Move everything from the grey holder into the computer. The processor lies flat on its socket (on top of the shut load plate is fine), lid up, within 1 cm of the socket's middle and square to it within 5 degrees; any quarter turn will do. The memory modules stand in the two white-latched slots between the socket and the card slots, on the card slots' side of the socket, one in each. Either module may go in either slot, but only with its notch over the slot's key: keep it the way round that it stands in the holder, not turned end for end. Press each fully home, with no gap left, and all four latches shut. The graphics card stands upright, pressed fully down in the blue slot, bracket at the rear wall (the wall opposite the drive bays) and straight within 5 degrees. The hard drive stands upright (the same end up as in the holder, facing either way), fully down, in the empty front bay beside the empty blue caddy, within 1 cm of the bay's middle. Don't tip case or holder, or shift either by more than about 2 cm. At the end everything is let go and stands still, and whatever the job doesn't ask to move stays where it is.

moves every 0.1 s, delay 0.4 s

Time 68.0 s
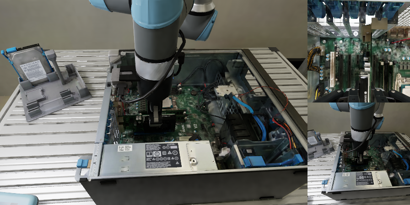C547 R500601326499600502493498600021

hold
R500499501
hold
hold
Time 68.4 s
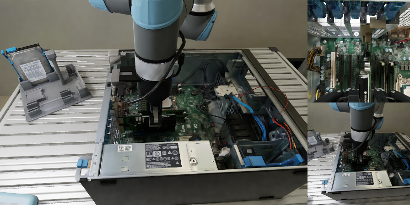C547 R500601325499600501493499600021

hold
R500496501498500500490
R501494502496500500490
R501491502496500500490
R501489501497500500490
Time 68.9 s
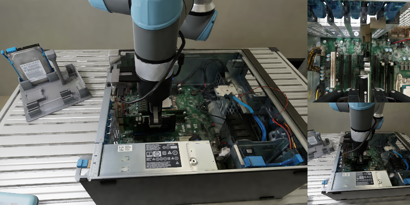C547 R500601326500600502493498600021

R500489500
R500488500
R500491500
R499492499
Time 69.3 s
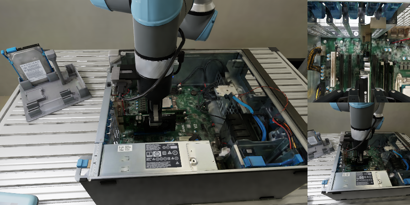C547 R500600326500600500493500600021

R499494499
R499496499
R500497499
R500497499
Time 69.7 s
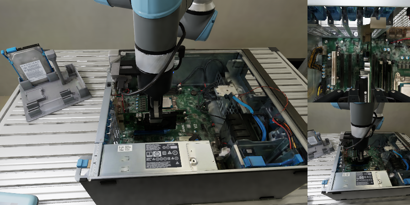C547 R500598326500600499493501600021

R500497499
R500498499
hold
hold
hold
